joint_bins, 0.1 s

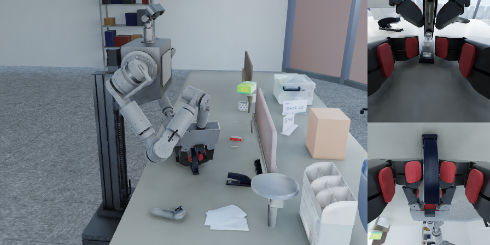R joints 128 -79 47 110 63 -103 -39, 325 -112 49, -14 48 -86, -96 -28 0, 3. L joints -58 -73 139 -92 52 -21 -32, 311 -72 25, 32 -92 -22, -95 -32 -5, 10. Torso joints 577. Base. Head -7 49. Camera 490 -1763 868, -13 93 -34, 99 13 0

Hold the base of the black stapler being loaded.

123 133 138 119 138 134 111 0 128 128 128 128 128 128 128 3 128 128 128 128 128 128
